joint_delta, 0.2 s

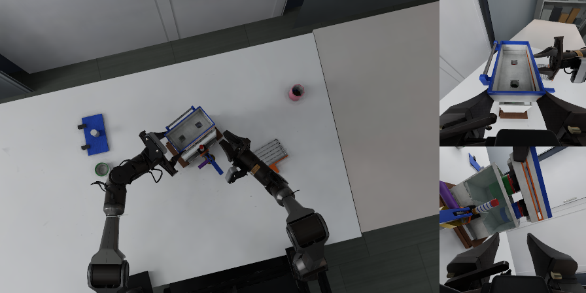R joints 14 109 -43 -27 -59 -54, 452 -127 157, 83 55 -12, 30 -26 92, 56. L joints -15 112 -89 -67 46 85, 468 34 217, 39 -77 -50, -89 -45 -1, 76. Camera 237 -64 1499, 15 -3 -99, -22 -98 0

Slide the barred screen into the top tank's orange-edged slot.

R500500500500500500501 L499504508492500513459
